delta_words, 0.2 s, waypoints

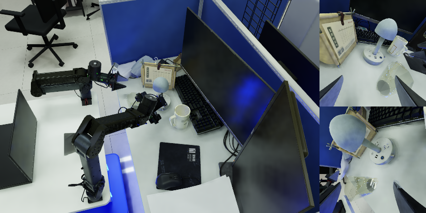R -49 931 780, 14 55 82, 51 67 -54, 88. L -195 955 958, 97 22 -8, 0 -37 -93, 89. Camera 1075, 0 77 64, 100 0 0

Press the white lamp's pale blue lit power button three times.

R right 1 up 2 away 1 tipaway 0 open 1 L right 0
